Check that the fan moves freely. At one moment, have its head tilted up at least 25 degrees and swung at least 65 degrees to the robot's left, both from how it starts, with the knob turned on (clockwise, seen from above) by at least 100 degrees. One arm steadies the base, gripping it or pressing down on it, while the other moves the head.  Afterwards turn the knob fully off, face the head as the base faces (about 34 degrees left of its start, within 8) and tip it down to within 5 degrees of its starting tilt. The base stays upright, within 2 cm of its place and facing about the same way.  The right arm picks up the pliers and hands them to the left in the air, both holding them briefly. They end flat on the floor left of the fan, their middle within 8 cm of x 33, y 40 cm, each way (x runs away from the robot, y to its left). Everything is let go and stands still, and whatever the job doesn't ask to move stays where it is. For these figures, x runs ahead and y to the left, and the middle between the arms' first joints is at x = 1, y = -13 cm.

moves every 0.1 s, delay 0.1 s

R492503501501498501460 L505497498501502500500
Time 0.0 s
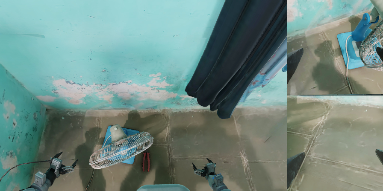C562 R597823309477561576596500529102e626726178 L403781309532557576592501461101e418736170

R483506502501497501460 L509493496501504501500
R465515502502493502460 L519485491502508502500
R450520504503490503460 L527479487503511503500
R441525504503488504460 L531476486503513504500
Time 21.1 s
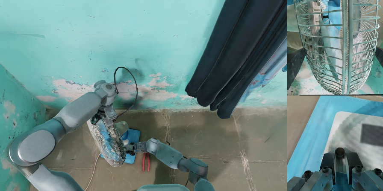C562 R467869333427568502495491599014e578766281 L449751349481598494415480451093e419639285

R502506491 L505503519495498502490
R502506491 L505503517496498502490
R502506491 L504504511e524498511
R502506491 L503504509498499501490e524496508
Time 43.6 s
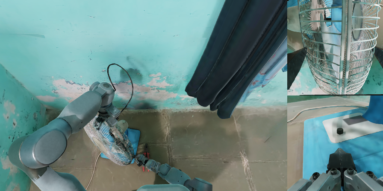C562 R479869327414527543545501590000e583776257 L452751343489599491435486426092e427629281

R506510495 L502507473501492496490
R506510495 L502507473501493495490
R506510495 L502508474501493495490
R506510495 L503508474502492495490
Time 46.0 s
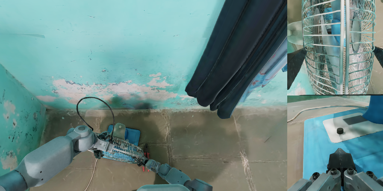C562 R479869327414527543545501590000e582776256 L456760316518597514470519407093e397636246

L499498503
R501502499 L499498503
R502503498 L499498503
R503505498 L499498503
R503506497499500499500 L499498503
R504507497 L499498503
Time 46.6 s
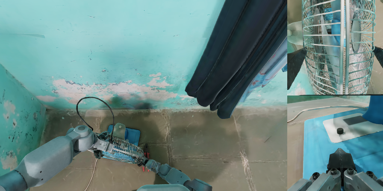C562 R479869327414526543545500589000e582776256 L456760316518597514470519407093e397636246

R505508496 L499498503
R505510495498500498500 L499498503
R506511495498500497500 L499498503
R506511495498500497500 L500499502
R506510495498500497500
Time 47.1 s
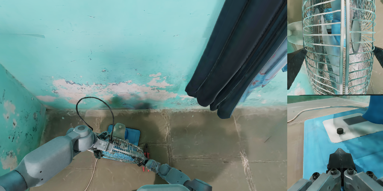C562 R479869327414526543545501589000e582776256 L456759316518597514470519406092e398636246

R506510495 L500500500
R506510495 L500500500501499499490
R506510495 L501501499
R507511495 L501502497
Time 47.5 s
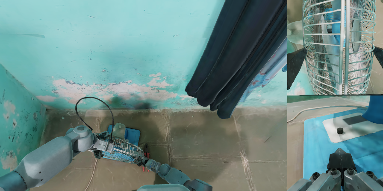C562 R479869327414527543545501589000e582776256 L456759316519597515471520406092e397636246

R507511495 L502503496501499499490
R506510495 L503504495501499498490
R506510495 L503505493500499497490
R507510495 L504507491
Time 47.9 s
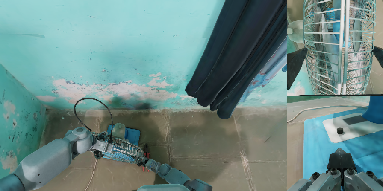C562 R479869327414527543545501589000e582776256 L456759316520597517474522406092e396637244

R507510494 L504508489500499497490
R506510495e499502495 L505509488500499497490
R506510495e498502495 L504508489
R506510495 L504509489500500498490
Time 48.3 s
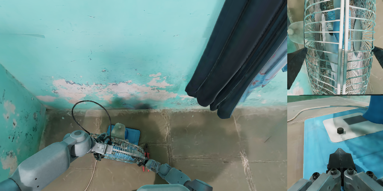C562 R479869327414527543544500590000e582776255 L456760315522596519477524406092e394638241

R506510495 L505510488500499497490
R506510495 L505509488
R506510495 L505509489
R506510495 L505509489499500498490
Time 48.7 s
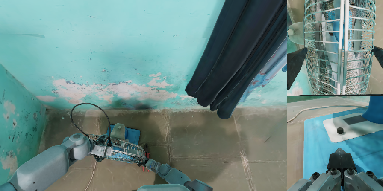C562 R479869327414527543545501589000e582777255 L457761314523595521479526406092e393640238

R506510495 L505509489e495507499
R506510495 L504508490
R506510495 L504508491
R500500500500500500500 L500500500500500500490
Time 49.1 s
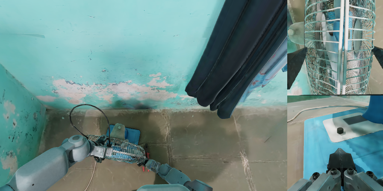C562 R479869327414527543545501589000e582777255 L457761313524595522481527406091e392641237

L500500500
L501499503
L500496507
L500497506
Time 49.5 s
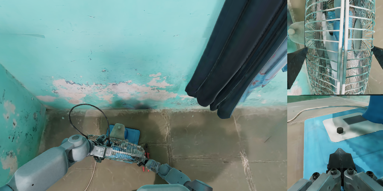C562 R479869327414527543545501589000e582777255 L456760314524595522481527405091e392641237

R501502500 L500498504
R501502499 L500498503
R501502499 L501499503
R502502500 L501499502
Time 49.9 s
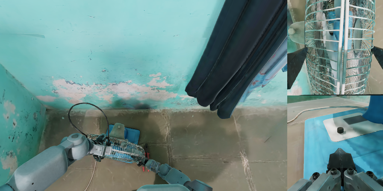C562 R478869327414527543545501589000e582777255 L456760314524595521481526405091e392641237

R502502500 L501499502
R502502500 L501499502501501500514
R501502500 L501499502501501500511
R501502500 L501499502500501500509
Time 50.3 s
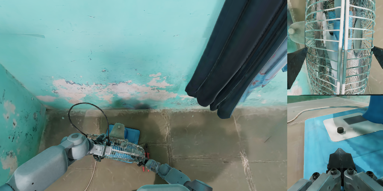C562 R479869327414527543545501589000e582777255 L456759315524595522481527406099e392640237

R500500500 L502501498
L502502497
L502502497
L502502497
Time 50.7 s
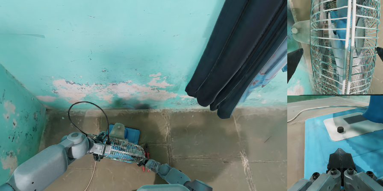C562 R479869327414527543545501589000e584776254 L456759316524595522481527406102e392640237

R503496498 L502502497
R506492496 L502502497
R512485492498504498540 L501497495
R515477489496508497540 L501492494
R513477487494514498540 L500480491
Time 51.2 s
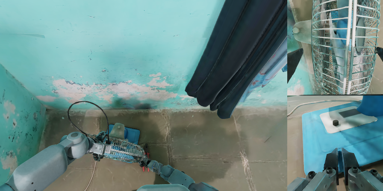C562 R486869325418534546549501587017e591776250 L456757317524594523481528406102e393640236

R510482490493520499540 L500473484
R510487488492522498538 L494473477498500498500
R514489489491522497527 L488476471498499496500
R514488491491522498512 L475494460497498491500e496521435
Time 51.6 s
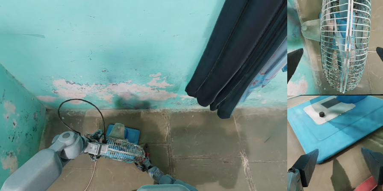C562 R495868321437547562572505569070e600774236 L453745313525594524482529406101e394639223

R515489493492522498500 L464510454496497488500e503521430
R505490497496513500500e493501482 L480514465496497491500e505512460
R505490497496513500500e490502483 L479522469496497492500
R516494497493520497500 L473532462496498488500
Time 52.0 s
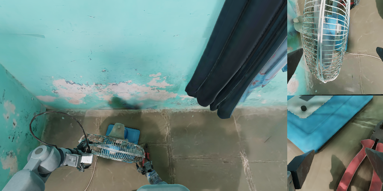C562 R502868317458557570588506548077e599774225 L441745302535590525489531406101e396645202

R514493492491522497500 L470547463495496488470
R514492493492521497500 L475555470495496490470
R513492497494518498500 L485560474495498490479
R510493498495516499500 L487562478495498492495
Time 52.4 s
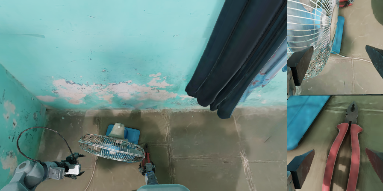C562 R512868313486569571599502517077e591775216 L427765292547584527497532405072e394649200

R506494501497511499500 L490563479495498492500
R502494502499507500500e497502506 L491563479496499492500
R500494504500504501500e504501510 L490564479495499493500
R496493506 L490563479495499493500
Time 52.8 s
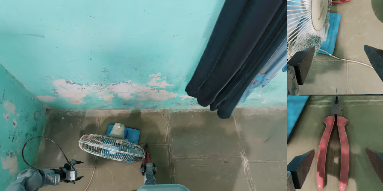C562 R515868312496573568600500506077e587776215 L422786289553580527502531405072e385659208

R496493506 L490561480496499493500
R497494505 L489561479496499494500
R497494505 L491552480496499495500
R496494506e505501509 L494543481495500496500
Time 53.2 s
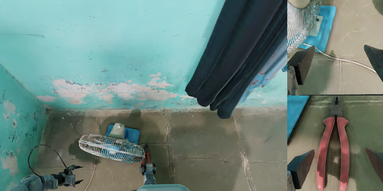C562 R515868312496573569600500506077e588776216 L416808286559576528507530405072e378673219

R497495504e506501510 L498529483496500497500
R498496503 L502520485497500497500
L506511486497501498500
L508505487497502498500
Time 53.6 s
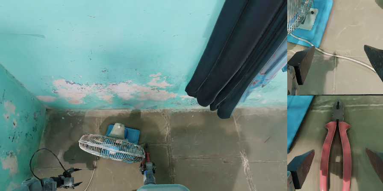C562 R514867313495572569600501506077e589776218 L412818285560575528509529405072e376681224

L509502488497502498500
L509502489497501498500
L510502490498501498500
L510502489498501498500
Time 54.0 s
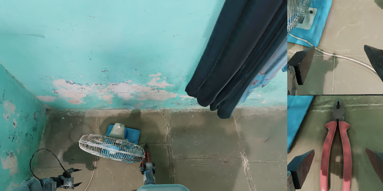C562 R514867313495572569600501505077e589776218 L412819284560575527509528404072e376682225

L509501491
L506501495
L503501497
L502500498
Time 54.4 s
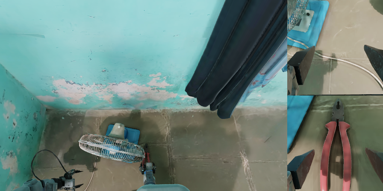C562 R514867313495572569600501505077e589776219 L414819282562574526508527404072e376682225

hold
hold
hold
hold
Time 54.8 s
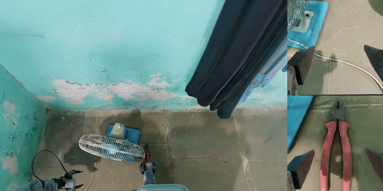C562 R514867313495572569600501505077e588777219 L414819282562574526508526404072e376682225

R498507506500502500500
R497512511500505500500
R497514511500505500500
R500509506
R501509504e500502513
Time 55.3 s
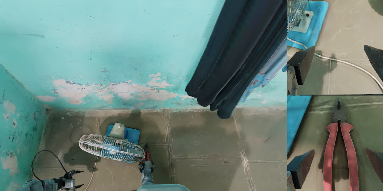C562 R512870317498572570600502501077e584778221 L414819282562574526509526404072e376682225

R500509505500501500500e500502515
R501508506
R500506503
R499505502
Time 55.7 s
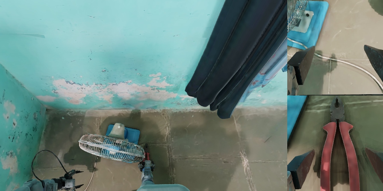C562 R513873318500572570600501499077e583778225 L414819282562574526509526404072e376682225

R498506502
R499507503e500501512
R499507503e502501514
R500503503500500500460
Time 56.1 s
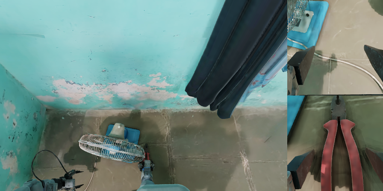C562 R512875319499572570600502499077e583779227 L414819282562574526509526404072e376682225

R501502500500500500460
R501501499500500500460
R500501499500500500460
R500501499500500499460
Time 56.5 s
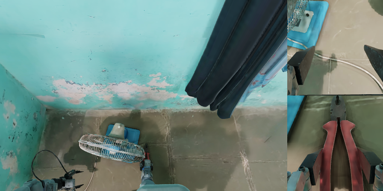C562 R512876320499572570600502499052e583779229 L414819282562574526509526404072e376682225

R500501499500500499460
hold
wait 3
R501497499
R501494498
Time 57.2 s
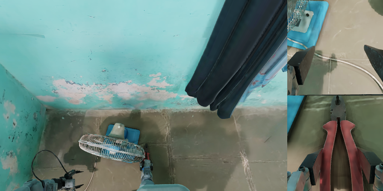C562 R512876320500572570600501499052e584779229 L414819282562574526509526404072e376682225

R503483496501496500490
R502472496502492501490
R501470491504483501490
R498472486506476501490e555481503
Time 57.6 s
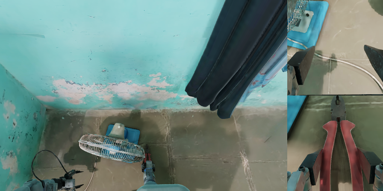C562 R514870317494571570600500508052e592776228 L414819282562574526509526404072e376682225

R500478480507473500490 L507503499
R498479481507472500490 L514505498500501501500
R498479481507473500490 L534510493
R499479482507473500490 L548513492500503499500
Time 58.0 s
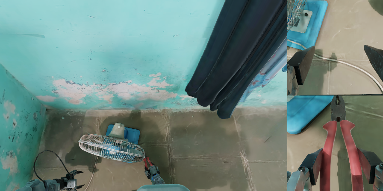C562 R517865308470567568590497543052e613768230 L419822281560576526508527404072e375682225

R500500500500500500490 L500500500500500500500
R500500500500500500490 L500500500500500500500
R477489496503492504490 L497505501
R497496501502495501490 L516501497
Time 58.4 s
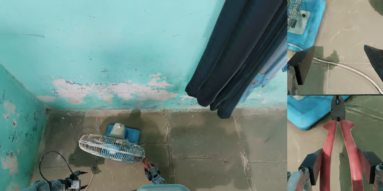C562 R514863306461565565585497553052e616766232 L422823281560576526507527404072e375683226

R498502509
R496500509
R497496507
R497495505
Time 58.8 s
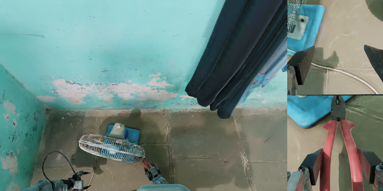C562 R514864306460565564583497556052e617765233 L425823280561575525507527404072e375684226

R497495505
R497493503502498501490 L506502499
R497492500502495501490 L512504498
R498491495503490500490 L525507496500501499500
R498490491504486500490 L534509495500502498500
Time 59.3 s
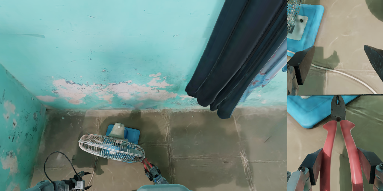C562 R514863305456564563580496560052e619764234 L427825280560576525507527404072e375684227

R498491494503490500490 L529506496
R498491494503490500490 L528506496
R495489491504487500490 L531509496500502499500
R499491493503489500490 L532507495499502498500
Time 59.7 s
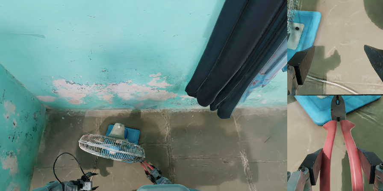C562 R513861301446562557569493572052e624760237 L438828279561575524505527404072e375689229

R497490493503488500490 L530506496500501499500
R495489492504486500490 L533508496500501499500
R497490493503489500490 L532506495
R496490493503489500490 L531505496500502498500
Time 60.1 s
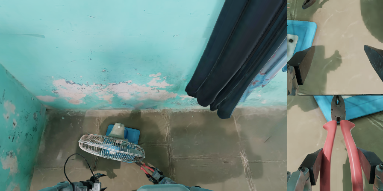C562 R513859297437561549555489583052e628755240 L451831278563575523504526404072e375695232

R494489491504486500490 L534507497
R495490493503489501490 L531505497
R495491493503489500490e505494502 L531503497
R492490490504486500490e505494503 L534505498
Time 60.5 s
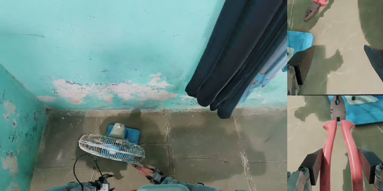C562 R512856293430559540539486591052e631752243 L462834277563574522503527404072e375701236

R494490494503489501490 L533502498
R494490495503489500490 L532502500
R491489491504487500490 L534503501
R491490492504489501490 L533500501e505522502
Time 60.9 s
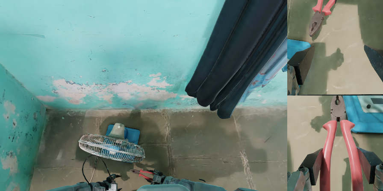C562 R511854288424559529522482596052e633750245 L474836277563574522503526404072e376708239

R493491493503490501490 L528500501e504520499
R494492493502490500490 L524502502
R495492495502492500490 L524500501
R494492497502493501490 L518500501
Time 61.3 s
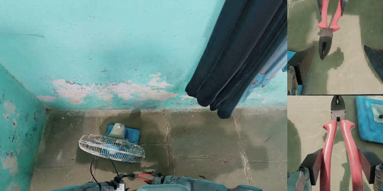C562 R509852284421558519507478597052e634748248 L486837277563574522503526404072e378717240

R495493497502494501490 L515500502
R496495498502496500490 L512500502
R496495498501497500490 L511499502
R496495497501497501490 L509499502
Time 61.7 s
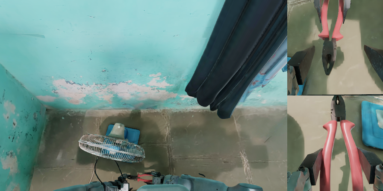C562 R508851283420558515501477597052e634748250 L490838277564574522503526404072e379720241

R496495499501497501490 L508499502
R497496499 L507500502
R497496500501498500490 L508499502
R497496499501497500490 L508499502
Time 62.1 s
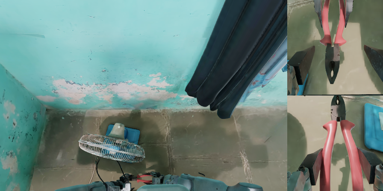C562 R507850282420558512498476597052e634747250 L493838277564574522503526404072e380722242

R497496499 L505499502
R497496500 L503499502
R497496500 L501499502
R497496500 L501499502
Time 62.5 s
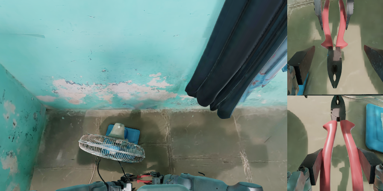C562 R507850282420559511496476597052e634747251 L494838277564574522503526404072e380723242

R497496500 L501499502
R498497501 L501499502
R499498501 L501499501
hold
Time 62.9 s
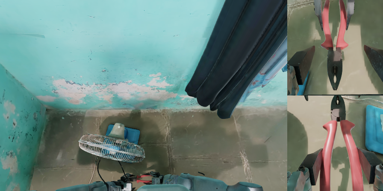C562 R507849282419558511496476597052e634747251 L494838278564574522503526404072e381723242

hold
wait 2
L509507504500501500500
L515512508
L510510508
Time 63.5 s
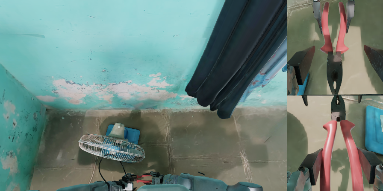C562 R507849282419558511496476597052e634747251 L497839278565573521502526404072e381725243

L505510507
L506511506501500501500
L507511506
L504510504
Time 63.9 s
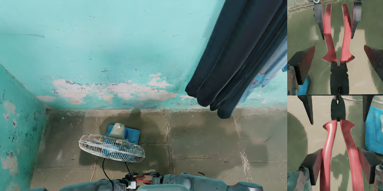C562 R507849282419558511496476597052e634747251 L501842281565573522502527404072e384731245

L503508503
L502507502
L500505502
L499506502
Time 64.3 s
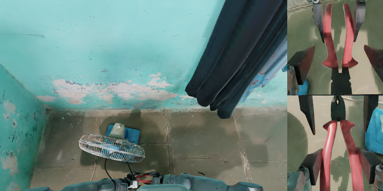C562 R507849282419558511496476597052e634747251 L503844282565573522502527404072e386734246

L500506502
L502506501
L501506501
L500505501500500501460
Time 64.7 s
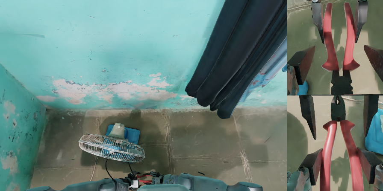C562 R507849282419558511496476597052e634747251 L504846282565573522502527404072e387735247

L498504500500500501460
L498502500500500501460
L497502501500500501460
L497502500500500501460
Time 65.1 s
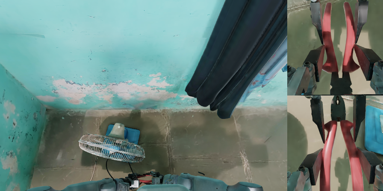C562 R507849282419558511496475597052e634747251 L505846282564573522502527404044e387736247

L497502500500500501460
L498502500
L498502500
L498502500
L498502500
L498502500
L498502500
L498502500
L498502500
L498501500
L498501500
L498501500
L498501500
L498501500
R500500500500500500527 L498501500
R500500500500500500527 L498501500
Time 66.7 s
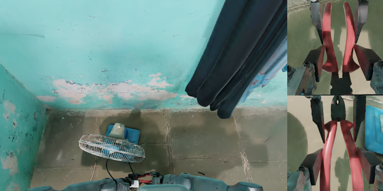C562 R507849282419558511496475597053e634747251 L505846282564574522501527404044e387736247

R501501500500500500524
R502503501500500500508 L510493500500501497490
R502503501 L509493500
R502502500 L506495501
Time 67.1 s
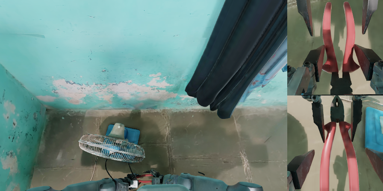C562 R506849282419557511496475597077e634747251 L503848282563575522501527404044e387736247

L503497501
L502498501
L502499501
hold
